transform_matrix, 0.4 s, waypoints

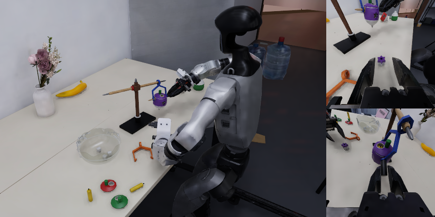R 303 -67 107, 46 76 -46, 89 -39 25, 14. L 198 139 54, 42 -83 -35, -89 -45 0, 39. Camera -264 889 718, 46 -72 -52, -84 -54 0
right matrix: -0.014 0.887 0.462 0.303 0.521 -0.388 0.761 -0.067 0.854 0.251 -0.456 0.107; gripper: 0.014
left matrix: 0.161 -0.891 0.424 0.198 -0.316 -0.454 -0.833 0.139 0.935 0.001 -0.355 0.054; gripper: 0.039

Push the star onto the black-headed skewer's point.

right matrix: -0.016 0.887 0.461 0.303 0.521 -0.386 0.761 -0.067 0.853 0.252 -0.456 0.108; gripper: 0.000
left matrix: 0.174 -0.865 0.471 0.210 -0.320 -0.502 -0.803 0.147 0.931 -0.011 -0.364 0.032; gripper: 0.038
